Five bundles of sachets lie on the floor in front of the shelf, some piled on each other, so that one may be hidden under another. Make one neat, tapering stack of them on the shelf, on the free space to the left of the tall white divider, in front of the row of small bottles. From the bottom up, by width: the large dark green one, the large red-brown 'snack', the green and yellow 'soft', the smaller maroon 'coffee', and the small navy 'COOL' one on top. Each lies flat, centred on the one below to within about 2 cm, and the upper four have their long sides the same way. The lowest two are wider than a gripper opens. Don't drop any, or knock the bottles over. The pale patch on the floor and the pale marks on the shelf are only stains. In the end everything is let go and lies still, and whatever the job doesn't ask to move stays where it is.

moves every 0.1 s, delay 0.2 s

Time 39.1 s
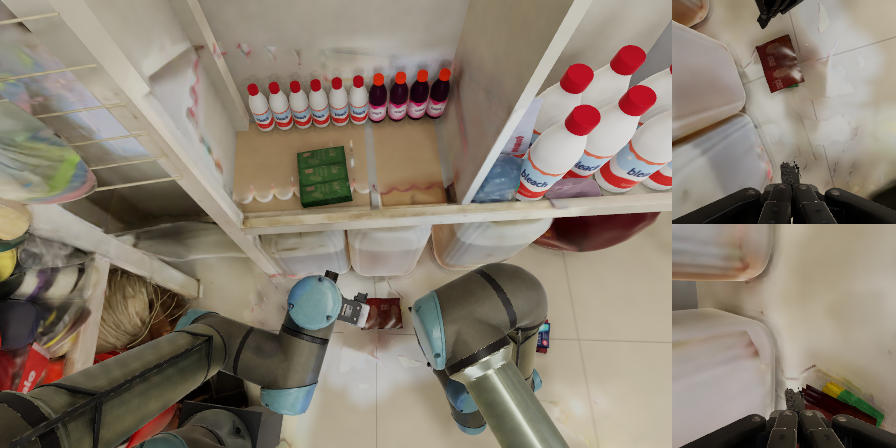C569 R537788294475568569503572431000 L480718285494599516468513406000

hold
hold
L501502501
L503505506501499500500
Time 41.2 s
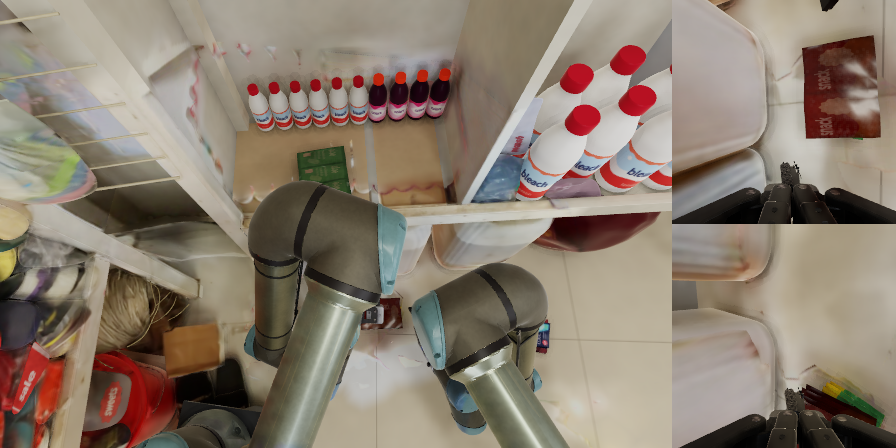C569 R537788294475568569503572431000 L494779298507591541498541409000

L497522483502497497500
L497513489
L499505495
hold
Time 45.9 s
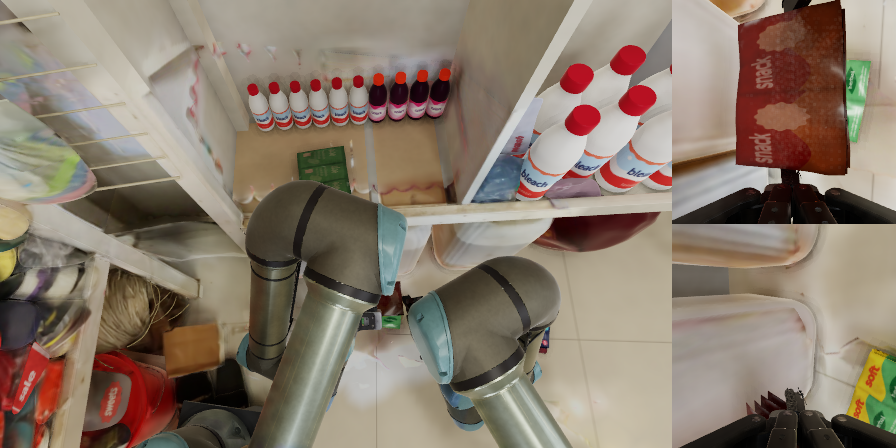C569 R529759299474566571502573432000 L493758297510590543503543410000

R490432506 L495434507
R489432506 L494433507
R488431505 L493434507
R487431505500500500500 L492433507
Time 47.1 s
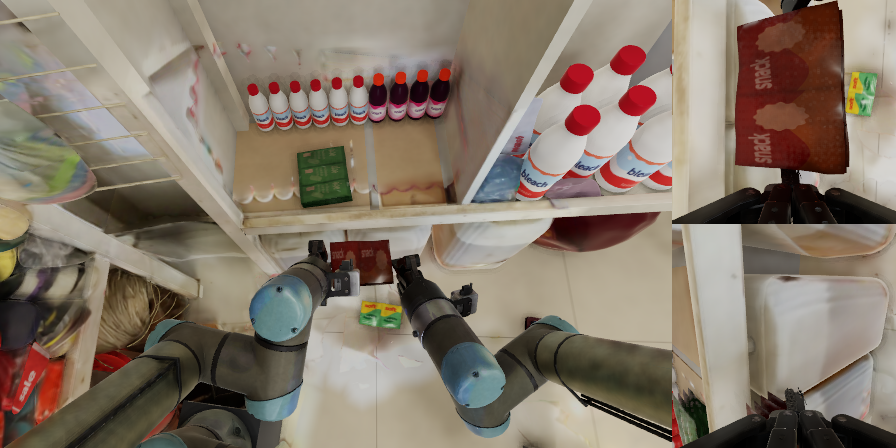C569 R516689306475566571502573432000 L480688304510590543502543410000

R480469519501496501500 L486471518500497499500
R485479516 L491481515
R490488514500498501500 L495491512
R490490514 L495492513500499500500
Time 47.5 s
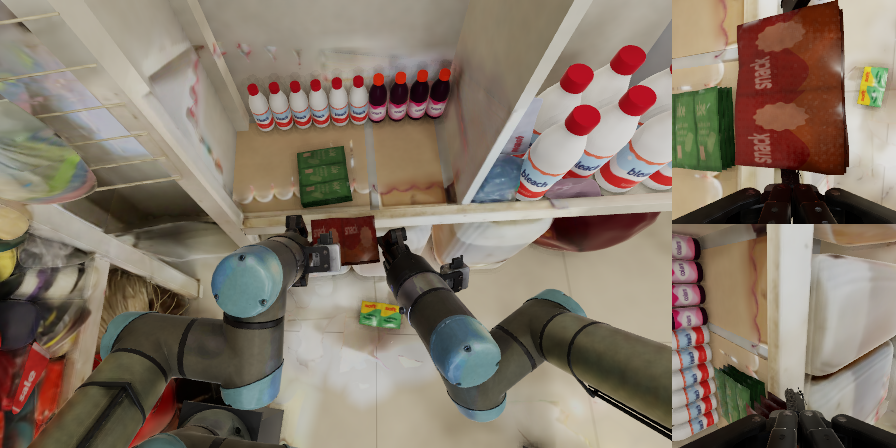C569 R510679312473566570504574432000 L474678309508590543506543410000

R491491513500497501500 L496493513
R491492512 L496494512
R491494512 L496495512500499499500
R492495513500498500500 L497496513
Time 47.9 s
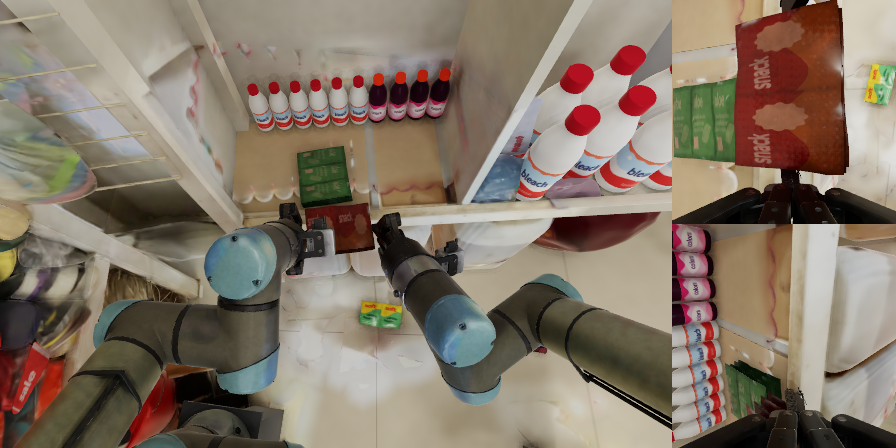C569 R508676317471566570505574432000 L472675314507590543506543410000

R492495514 L497496514
R492496514500497500500 L497497513500499499500
R492497514 L497497513
R493497514 L498498514
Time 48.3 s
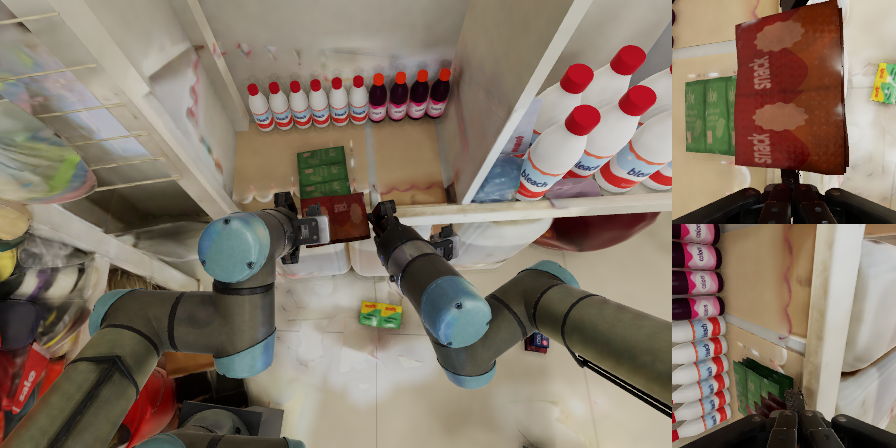C569 R506674322471566569506573432000 L470674318507590543508543410000

R493497514500498501500 L498498515500499500500
R493498514 L498499514
R492498514 L498499515
R493499514500498500500 L498499515501499499500
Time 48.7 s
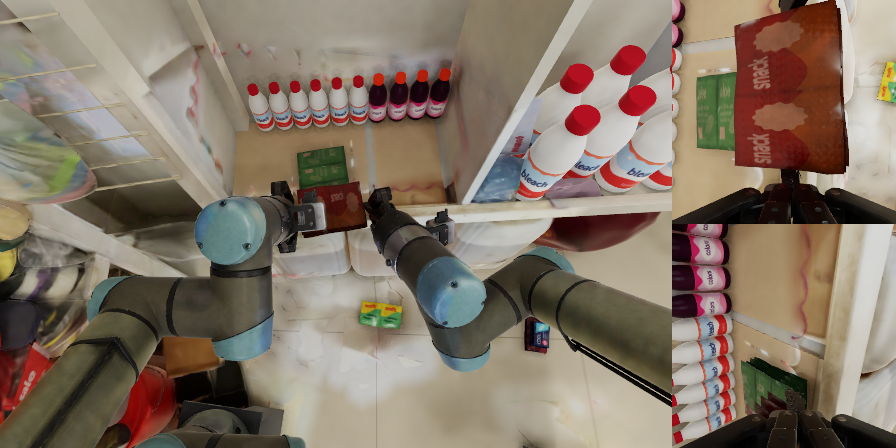C569 R505674328469566569507573433000 L469674323506590543510542410000

R493499515 L498499516
R493499514 L498499514
R494500514 L499500515
R494500514500498501500 L499501515
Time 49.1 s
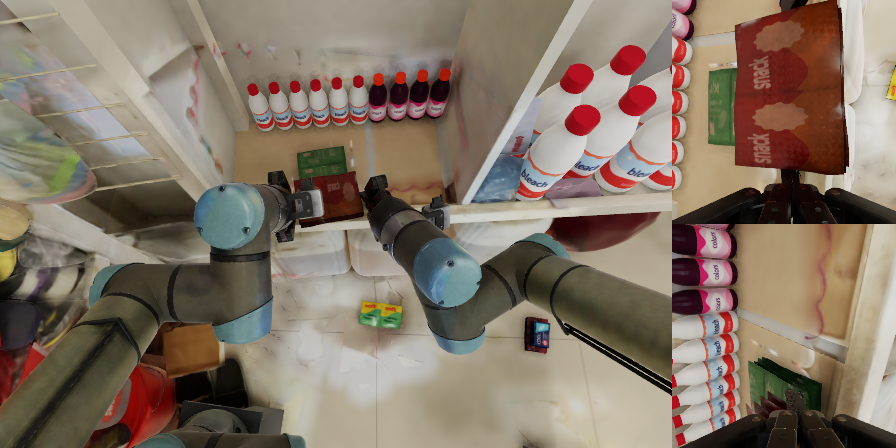C569 R503674334469566568508573433000 L467673329506590544511543410000

R494501514 L499501516500499500500
R493500514 L498501515
R493501514 L498502515
R494502514 L499503515
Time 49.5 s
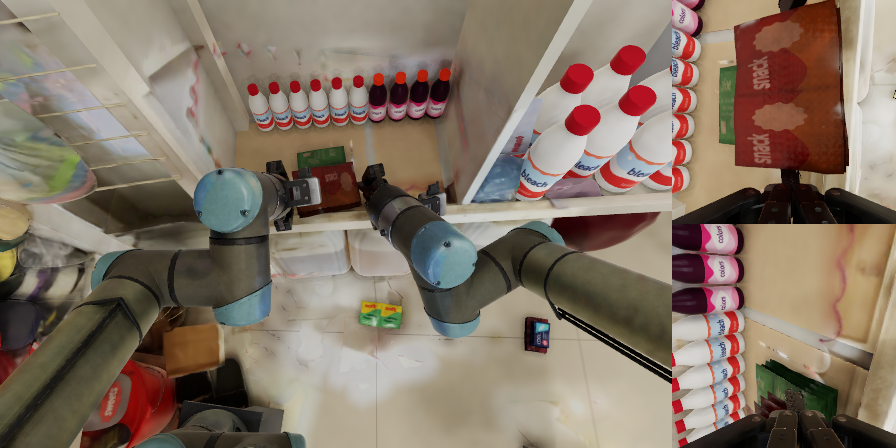C569 R502674339468566568508573433000 L466674334505590544512543410000

R494503514500498500500 L499503516
R494502513 L499502515
R494503513 L499503515
R495505513 L500505515
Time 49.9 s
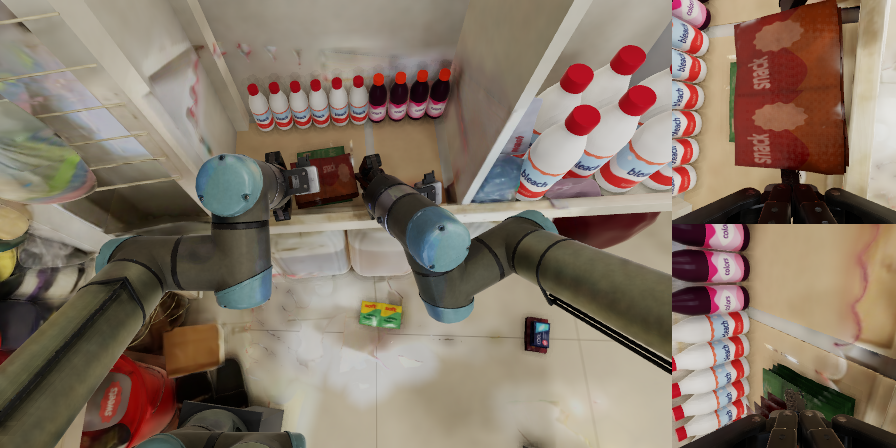C569 R501675345467566568509573433000 L465675339505590544512543410000

R495506514 L500506516
R494505513 L500506515
R495507511 L500508513
R495510509 L500510511
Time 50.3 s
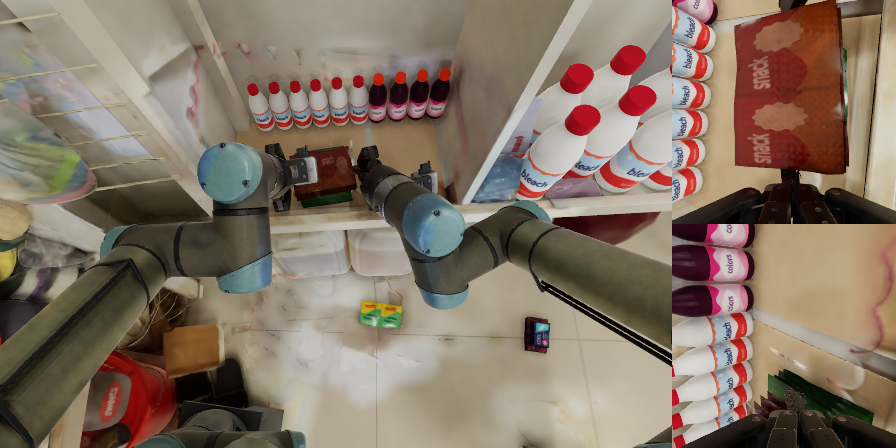C569 R500678350467566568509573433000 L464677345505590544512543411000

R495512508 L500512511
R495510508500500500500 L500510511
R496508504 L501509508
R497507501501501501500 L502508504500502499500
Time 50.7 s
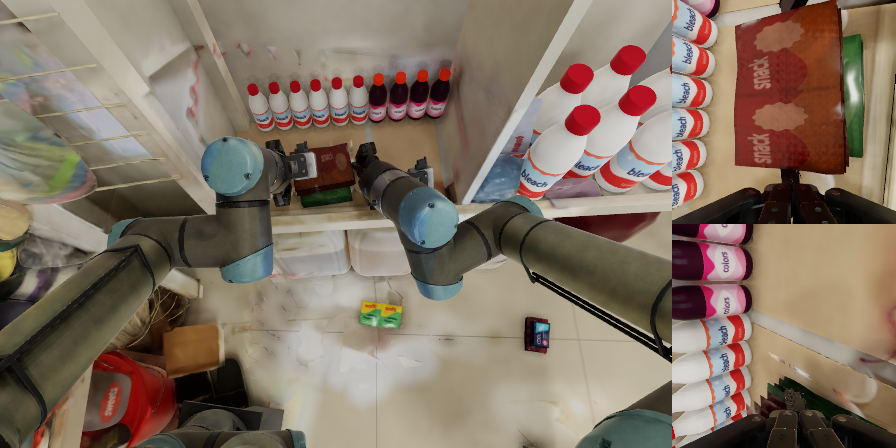C569 R499682354467566567509573432000 L463681348505590544512543410000

R501503499 L497504501
R505500499 L493501499
R511488491 L489488488
R516476485 L490477478
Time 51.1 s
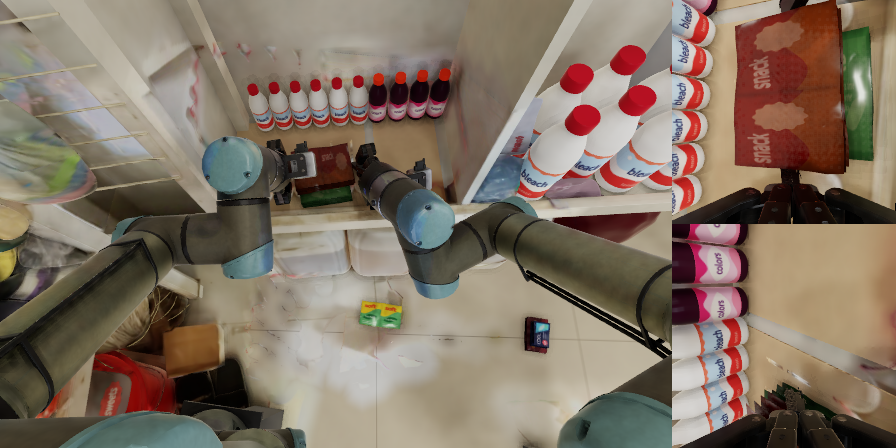C569 R500684354467566568508574433000 L463683349506590544511543410000

R517463475 L491462465
R516458473 L491456460
R514454469500500500540 L493450457500500500540
R512454469500500500540 L494450459500500500540
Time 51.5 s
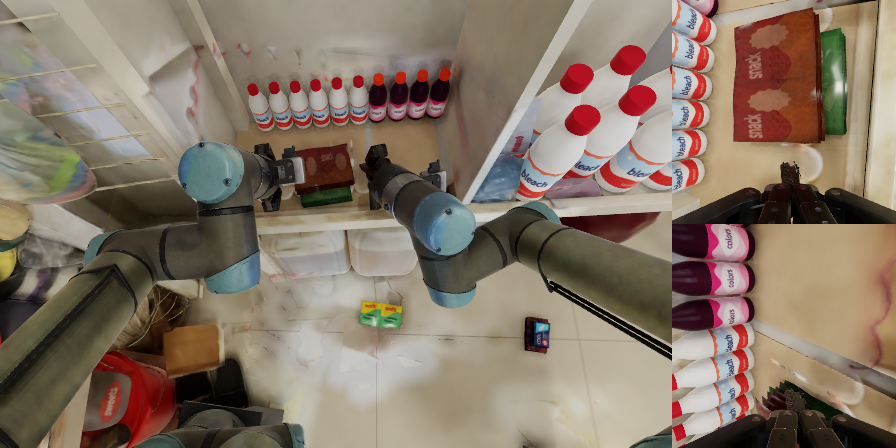C569 R506671346467566568508574433001 L459669336506590543511543410001

R511455468500500500540 L496449460500500500540
R509455468500500500540 L496448461501500500540
R509455468500500500540 L496447460501500500540
R510455468500500500540 L495449459500500500540
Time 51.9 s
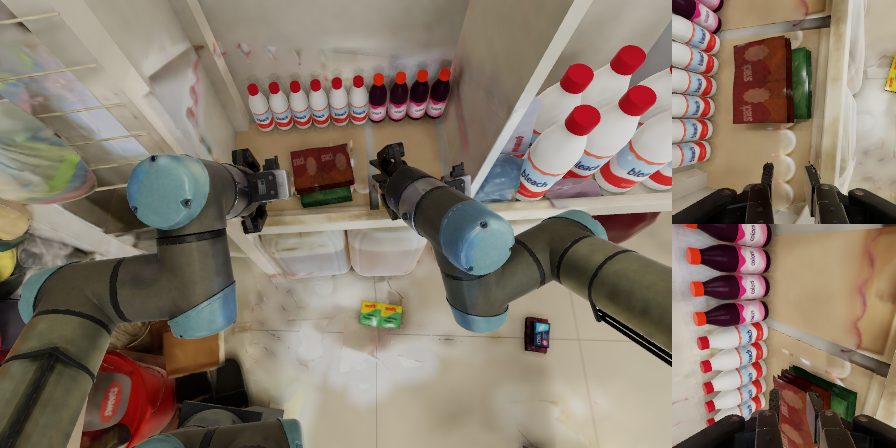C569 R510655335468566568508573433042 L457651322506590544511543410046

R511456468500499500539 L494449458500500500535
R511455468501499500528 L494449458500500500522
R509455468501499500516 L495449459501500500509
R509456468 L495450460
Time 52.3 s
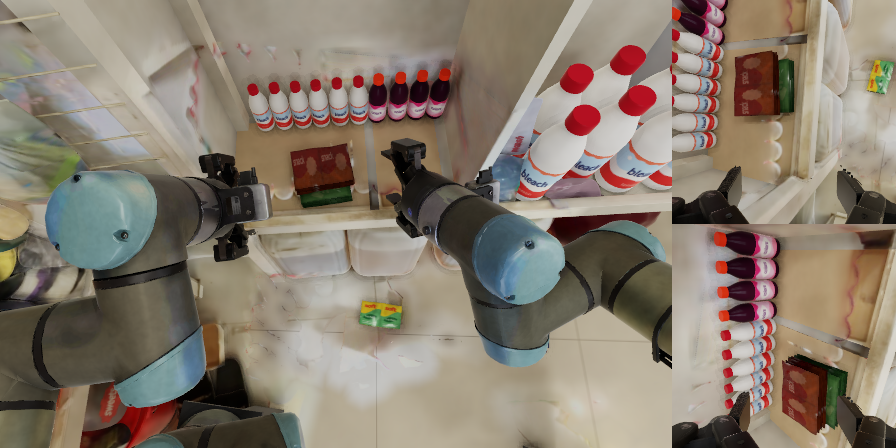C569 R514639323467566568508574433086 L456632306506590543511543410088

R505472479 L497468475
R502488490 L498486490
hold
hold
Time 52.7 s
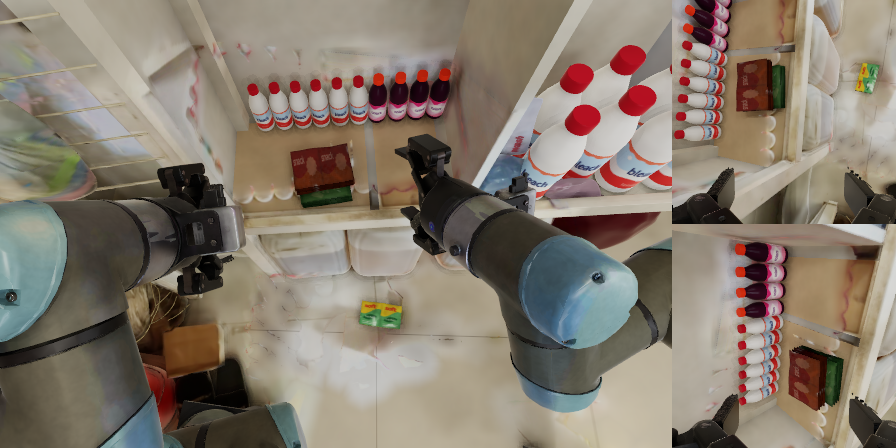C569 R516630317467566568509574433087 L455622298506590544511543410088

hold
R496514500497500499500
R488550499490500497500
R479601494481501494500
R474644483474501491500
R483604485482501493500
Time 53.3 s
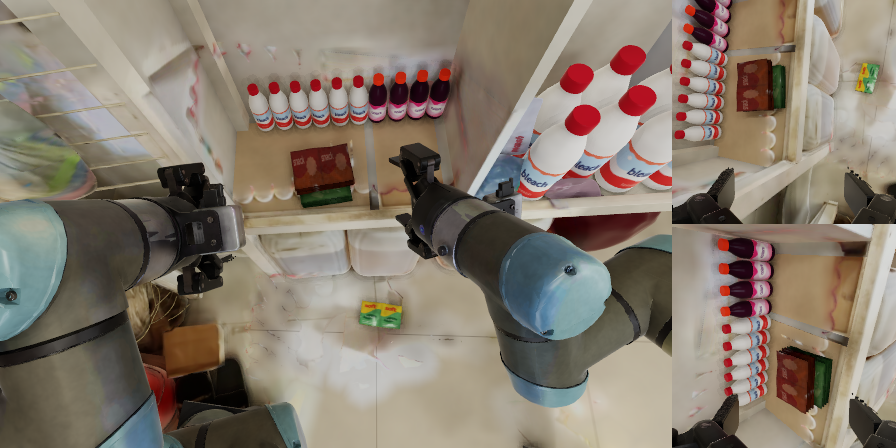C569 R511653316471576557511562423087 L455622298506590544511543410088

R487614474480500492500
R493626460478501490500
R494611464481501491500
R501595460484501491500
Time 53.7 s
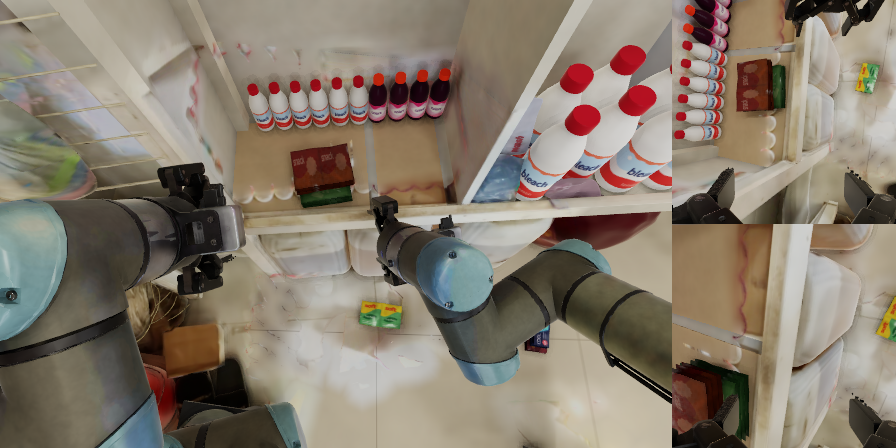C569 R507693307479590537516541410087 L454622298506590544511543410088

R505583461486501491500
R506585458485501491500
R504537480493501496500
R501509495
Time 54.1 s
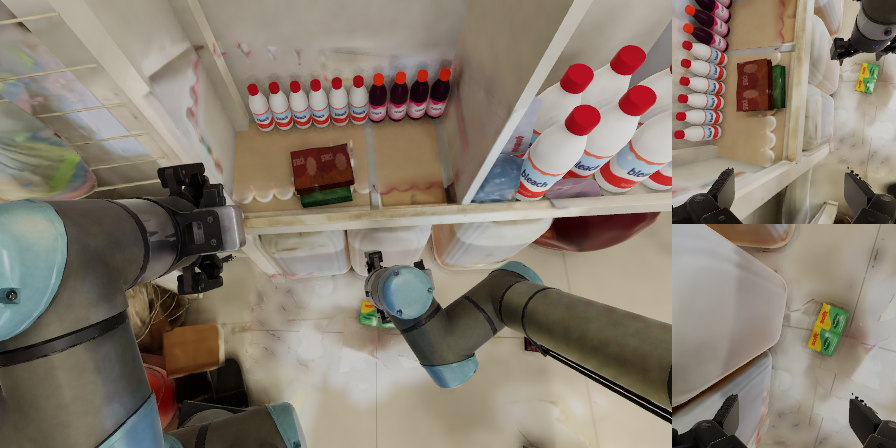C569 R508727292491598519518520404087 L454622298506590544511543410088

hold
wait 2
R499507502499501499500
R498526507497504498500
R498555512495508496500
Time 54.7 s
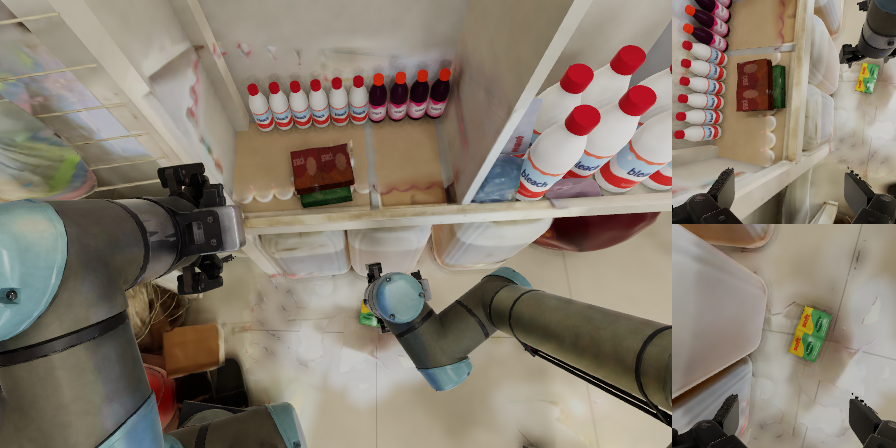C569 R508730291492598517517518403087 L454622298506590544511543410088

R500582514493511494500
R504602512492513492500
R508613506491515491500
R513617498492515491500
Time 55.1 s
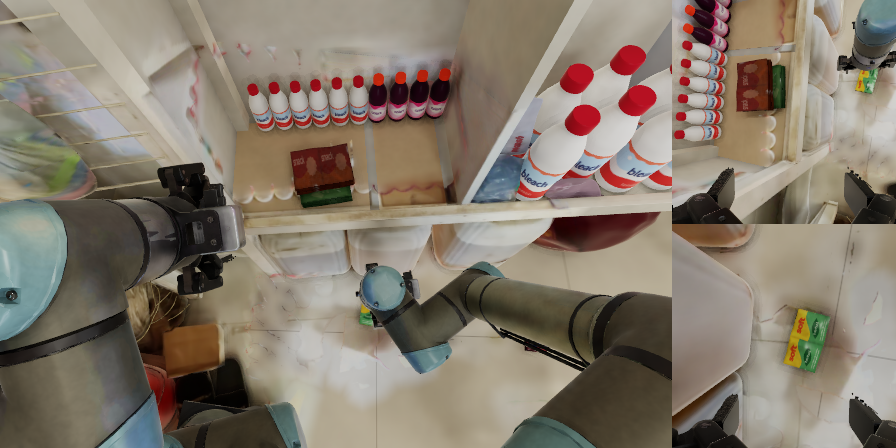C569 R508754295500599510507510401087 L454622298506590544511543410088

R517607492493513491500
R517588489495510493500
R513557491497507495500
R507526495499503498500
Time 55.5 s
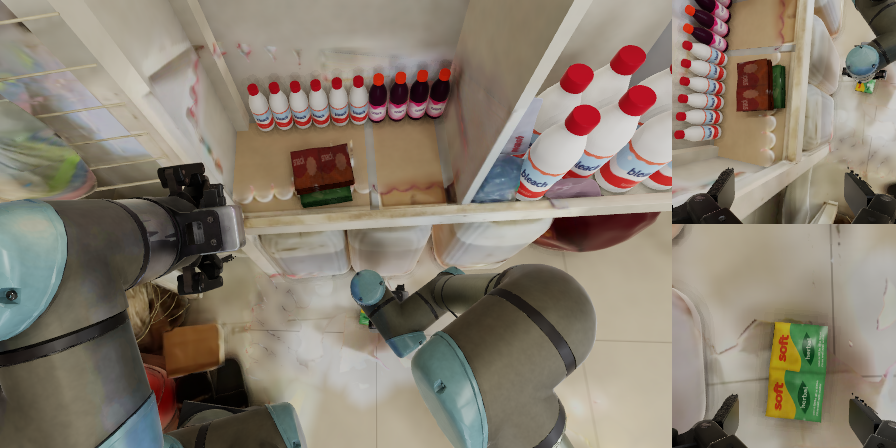C569 R514795293513599499490501401087 L454622298506590544511543410088

R502506500
hold
hold
hold
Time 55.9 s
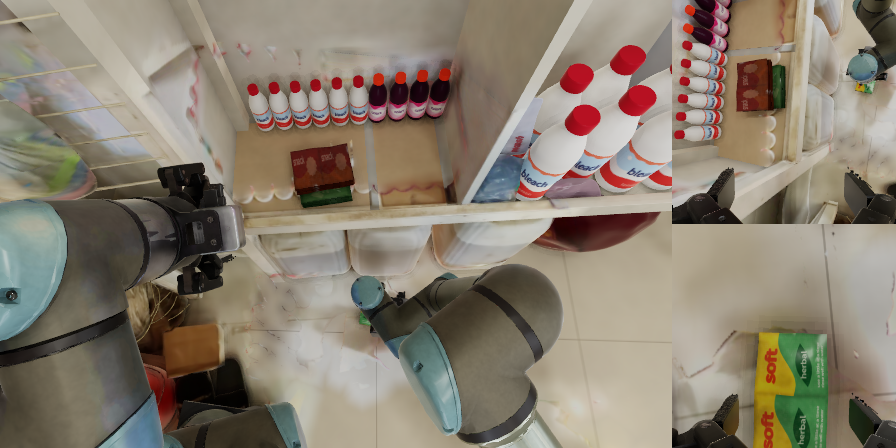C569 R515800292514599498488500401087 L454622298506590544511543410088

R501506501500501500500
R502512500
R502517500500502500500
R501512500
R501512500
R501513500
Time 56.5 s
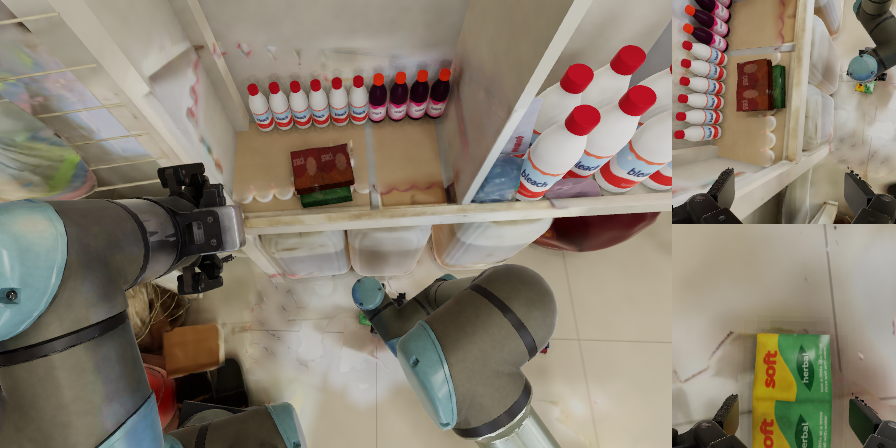C569 R515804292514599498486500401087 L454622298506590544511543410088

R501517500
R500514500
R500513500
R500512500
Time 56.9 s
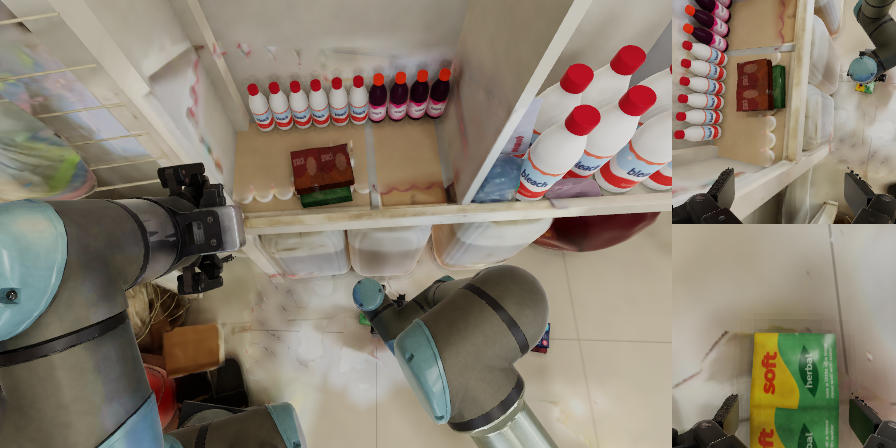C569 R515809292514599498486500401087 L454622298506590544511543410088

R500512500
R500509500
R500505500500501500460
R500501500500501500460
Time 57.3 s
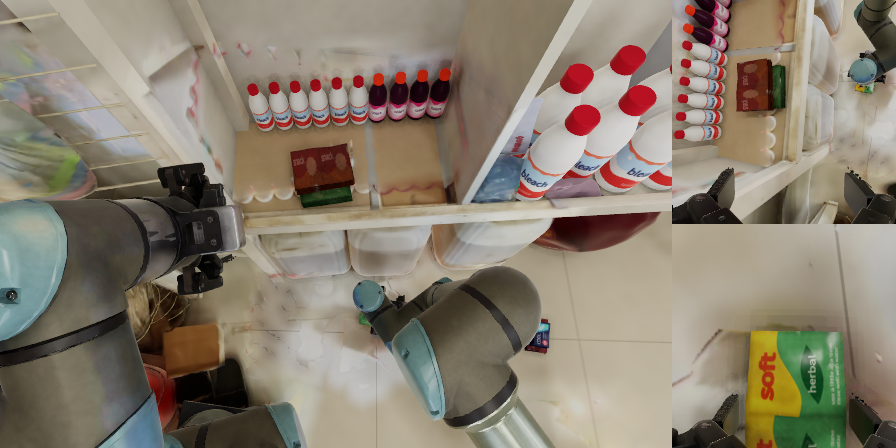C569 R515813292514599498486500401087 L454622298506590544511543410088

R500498499500501500460
R500497499499500500460
R500496500500500500460
R499495501500500500460
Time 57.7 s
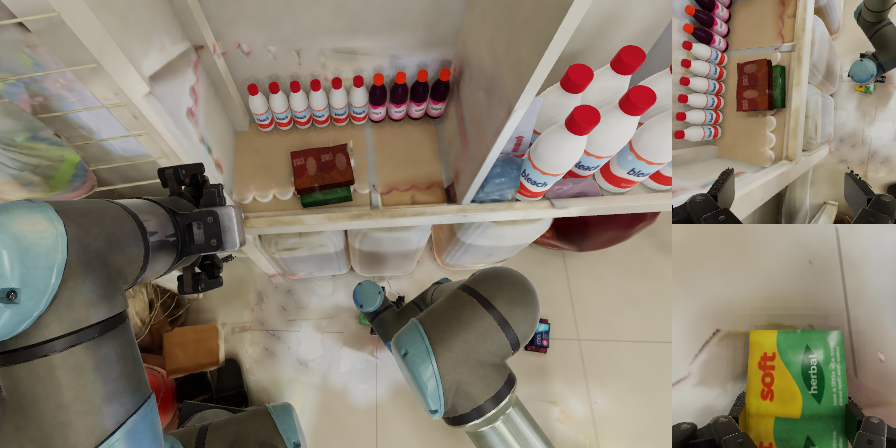C569 R516813292514599498485500401072 L454622298506590544511543410088

R499491502501500500460
R499488501
R498479503
R497472505
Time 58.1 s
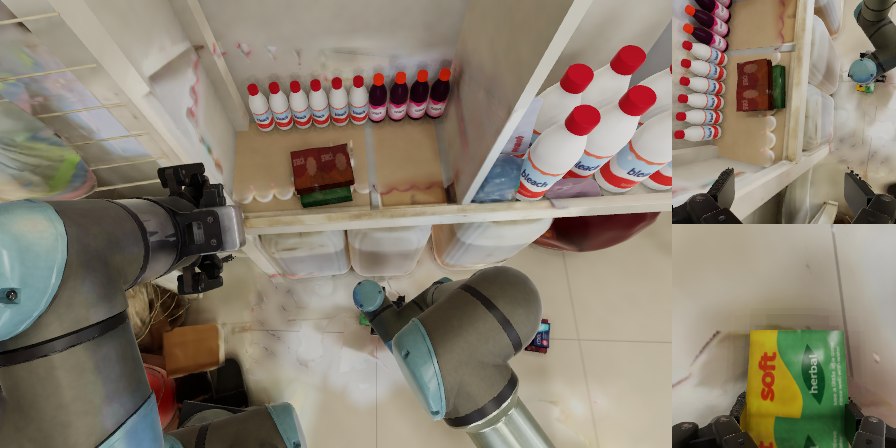C569 R516810292514599498485500401071 L454622298506590544511543410088

R495467509
R494467511
R495478509
R498489505
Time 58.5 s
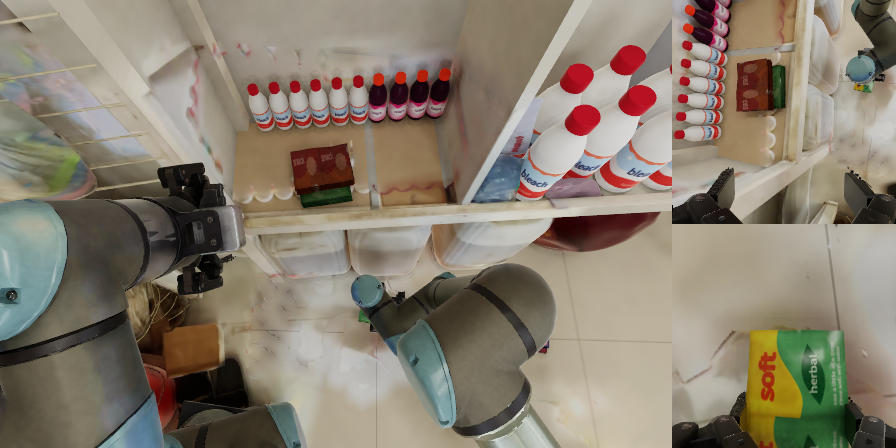C569 R514800294514599498486500401071 L454622298506590544511543410088

hold
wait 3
R499489500
R498479499500498500490
R496459495
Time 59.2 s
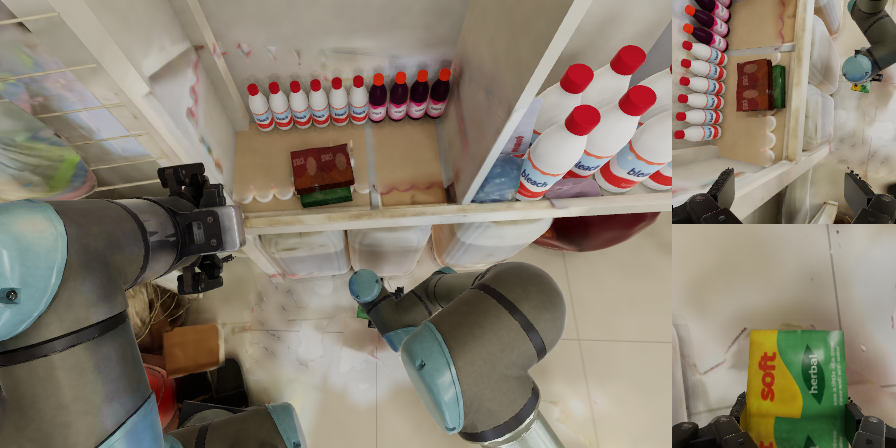C569 R514796295514599498486500401071 L454622298506590544511543410088

R493448491500496500490
R490437489500497500490
R489437489500496500490
R488436491
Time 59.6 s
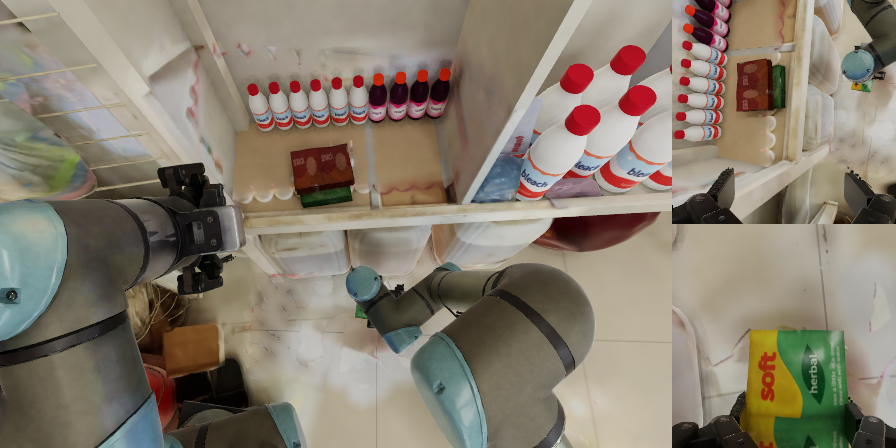C569 R511777293514599499490500401071 L454622298506590544511543410088

R487436492500497500490
R486436495
R486436496500497500490
R486437499500497500490
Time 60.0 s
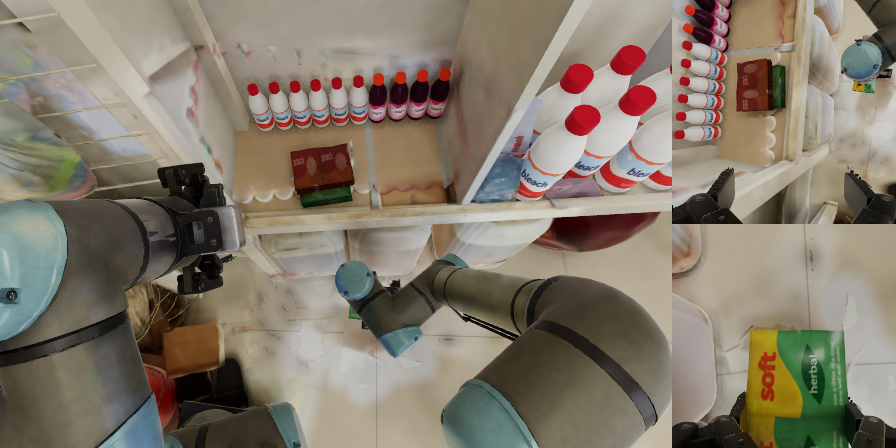C569 R507757290514599499492500400071 L454622298506590544511543410088

R486436500500496500490
R486436504500497500490
R486436506500497500490
R485437510
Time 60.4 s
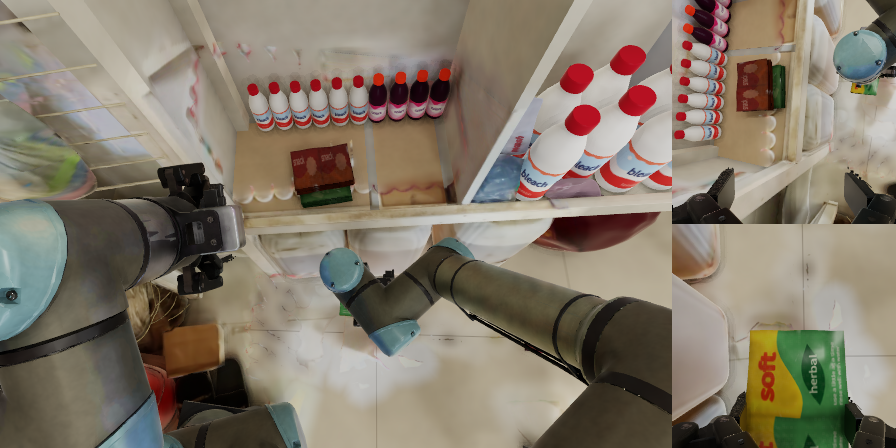C569 R503733290514599499496500400071 L454622298506590544511543410088

R485437512500497500490
R485437516500497501490
R486438518500496501490
R486441523500497500490
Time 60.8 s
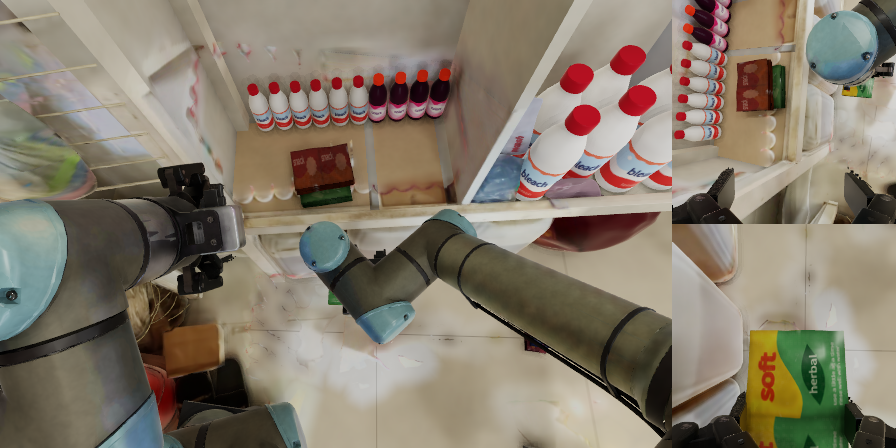C569 R497708296514599500500500400071 L454622298506590544511543410088

R486442527500497500490
R486446534500497500490
R487448538500497500490
R488459538500497500490
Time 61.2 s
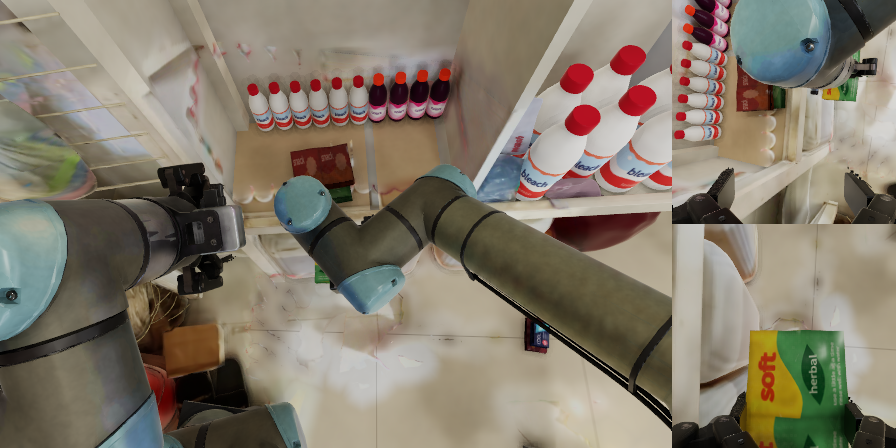C569 R492687306514599500504500400071 L454622298506590544511543410088

R491470534
R494483525
R495489519500499500490
R496495514
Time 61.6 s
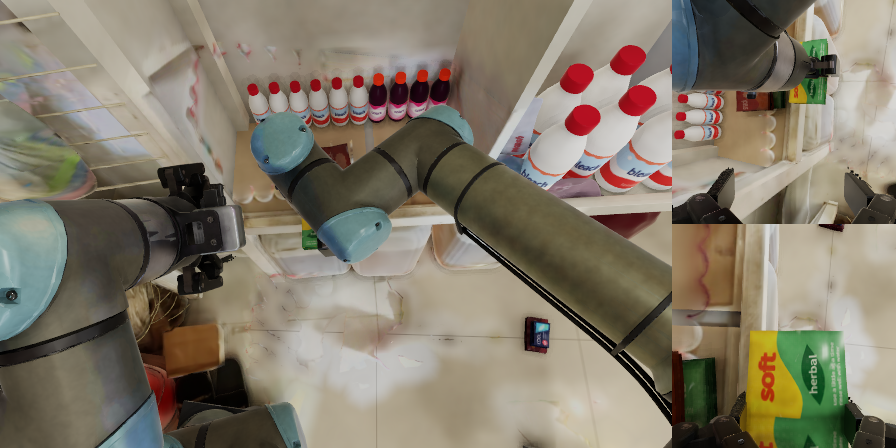C569 R489676317514599501506500400071 L454622298506590544511543410088

R496495514
R497495514
R497496514500499500490
R497497514
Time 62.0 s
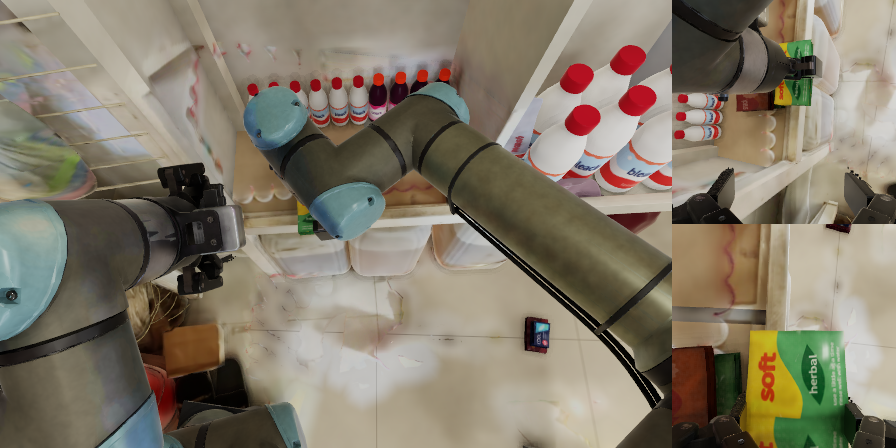C569 R488673322514599501507500400071 L454622298506590544511543410088

R497498515
R497497516499499499490
R497498515
R497499514
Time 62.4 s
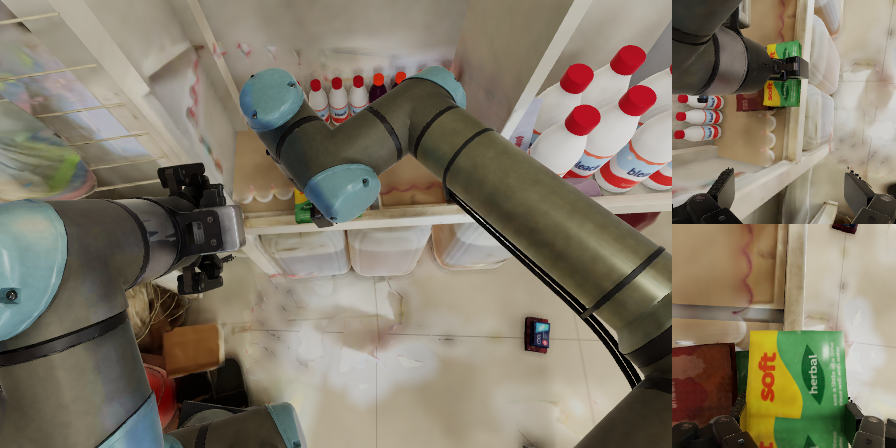C569 R486671328514599501508500400071 L454622298506590544511543410088

R497500515500499500490
R496500516
R497500515
R497501515
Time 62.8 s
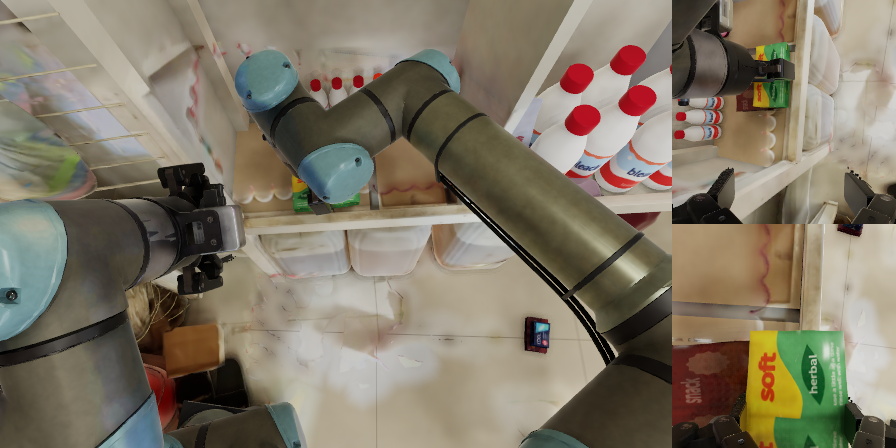C569 R485670333514599501510500400071 L454622298506590544511543410088

R497502515500499500490
R496503516
R497503515
R497505515
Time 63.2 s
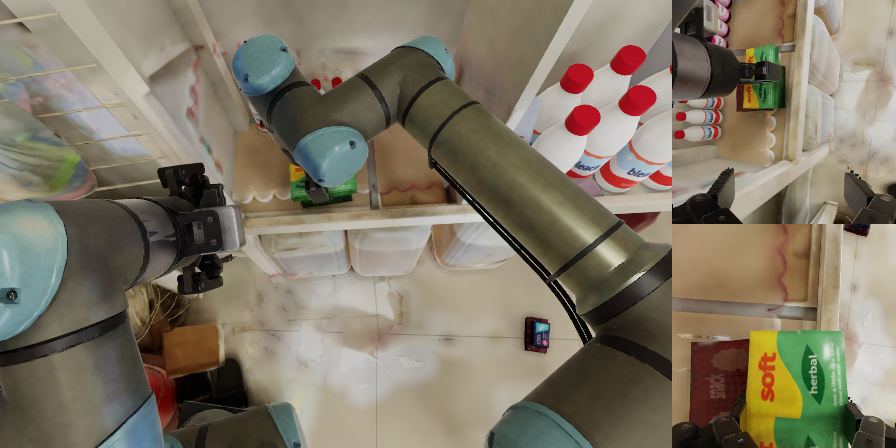C569 R484669338514599502510500401071 L454622298506590544511543410088

R497506515499499500490
R497507516
R497506515
R497508513500499500490
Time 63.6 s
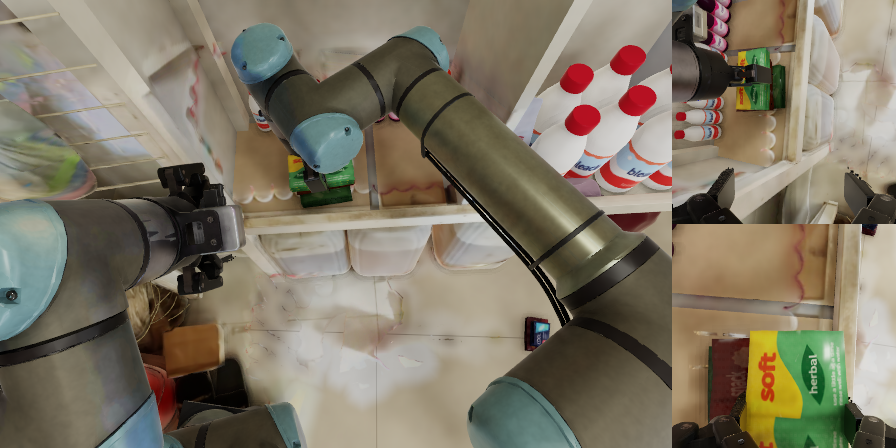C569 R483670344514599501511500401071 L454622298506590544511543410088

R497510513
R497512513
R497511513500499499490
R498513510
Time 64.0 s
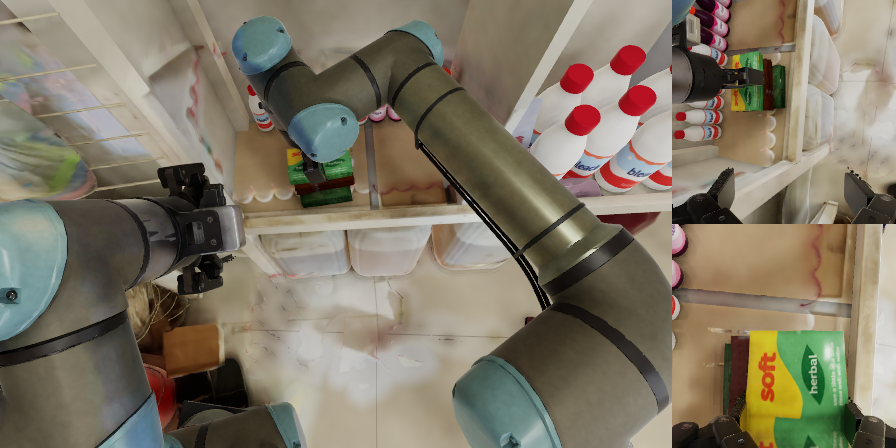C569 R482673349513599502512500401071 L454622298506590544511543410088

R499515508
R499515504499499500490
R499512503
R499507501500499500517
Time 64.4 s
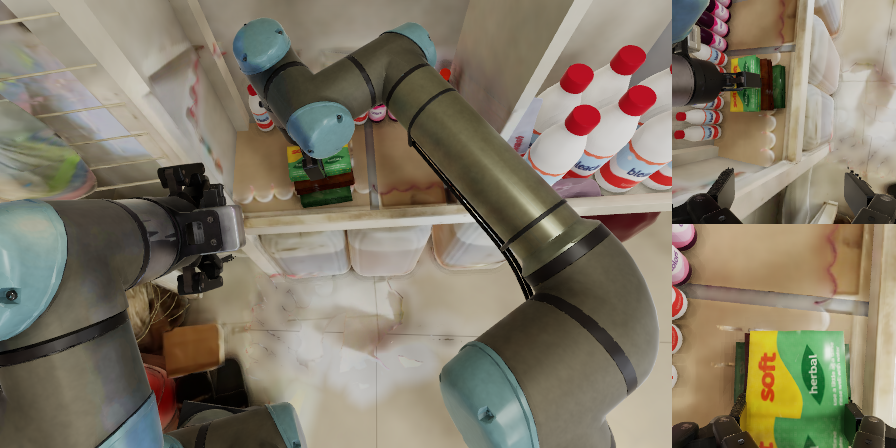C569 R481677352514599502514500401071 L454622298506590544511543410088

R500505501500500500517
R500503499500500500517
R500501499500500500512
hold
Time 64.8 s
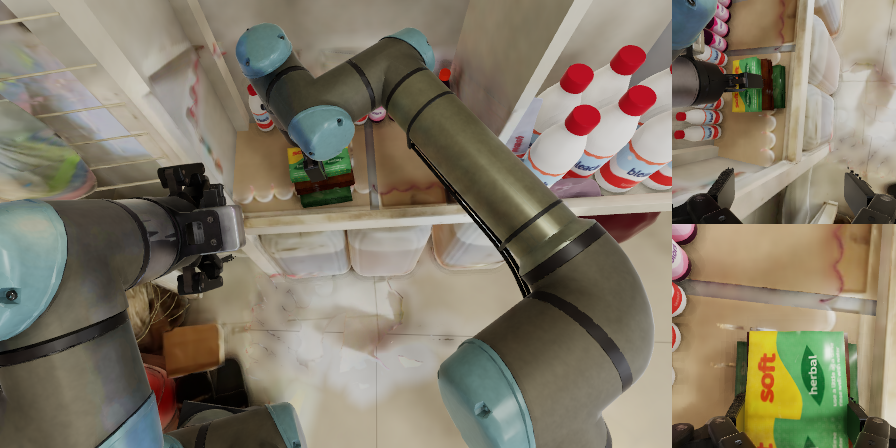C569 R481678352514599502514500401087 L454622298506590544511543410088

hold
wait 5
R500491498
R501482495501499501500
R504469485504496501500
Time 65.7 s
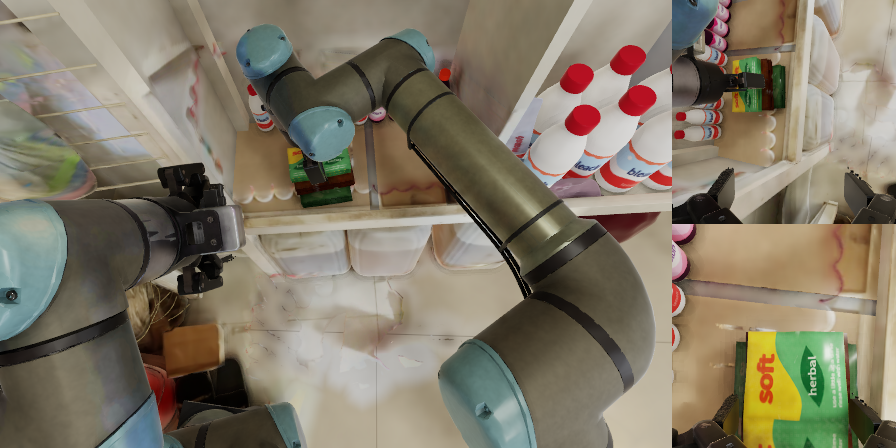C569 R482678352514599502514500401088 L454622298506590544511543410088

R507463475507494502500
R509461465509492502500
R510463462509492503500
R511468460509491504500
